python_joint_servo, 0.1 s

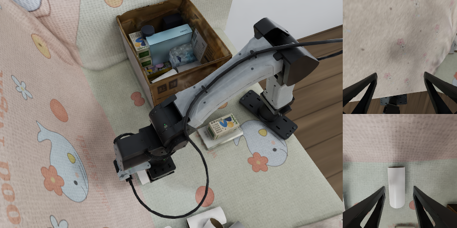R joints -15 114 87 -49 1 1, 415 -424 58, 22 -8 -97, -28 -96 1, 57. L joints -17 77 98 -84 -7 -14, 272 249 304, 47 -1 -88, -2 -100 0, 98. Camera 474 -280 671, -31 -33 -89, -74 67 1
right.servo_j([-0.264, 1.992, 1.517, -0.857, 0.015, 0.016])
right.gripper.move(0.057)
left.servo_j([-0.296, 1.342, 1.711, -1.465, -0.127, -0.245])
left.gripper.move(0.098)

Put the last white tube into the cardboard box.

right.servo_j([-0.259, 2.070, 1.471, -0.764, 0.002, 0.015])
right.gripper.move(0.053)
